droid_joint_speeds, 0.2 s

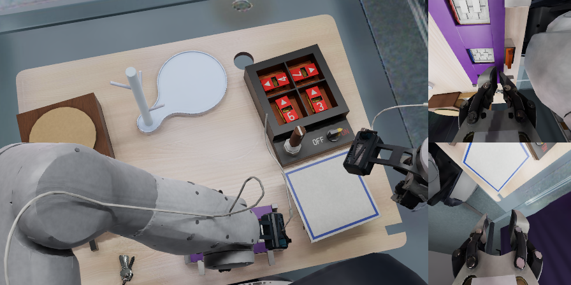R joints 97 -30 -95 -136 19 -9 75, 244 -320 239, 1 0 -100, 77 -64 1, 44. L joints -22 -97 43 -113 -17 7 -37, 220 5 74, -1 1 -100, -100 7 1, 2. Camera 128 39 1029, 32 -7 -95, -21 -98 0

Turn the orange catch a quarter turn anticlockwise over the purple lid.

[0.00, 0.00, 0.00, 0.00, 0.00, 0.00, 0.00, 0.65, -0.26, 0.09, -0.32, -0.16, -0.25, -0.01, -0.20, 0.86]
